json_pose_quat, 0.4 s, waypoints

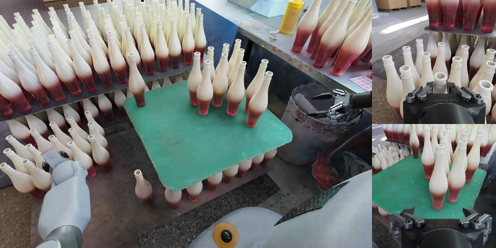R 304 -444 207, 75 32 -58, 39 -92 0, 102. L 832 442 -23, 86 24 -46, 27 -96 -1, 28. Camera 107 237 705, 56 -38 -74, -56 -83 0
{"right": {"position": [0.304, -0.444, 0.207], "rotation": [0.094, -0.869, -0.178, -0.451], "gripper": 0.102}, "left": {"position": [0.832, 0.442, -0.023], "rotation": [0.076, -0.846, -0.112, -0.516], "gripper": 0.028}}

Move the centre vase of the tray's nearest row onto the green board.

{"left": {"position": [0.832, 0.438, 0.057], "rotation": [0.071, -0.841, -0.114, -0.525], "gripper": 0.000}}
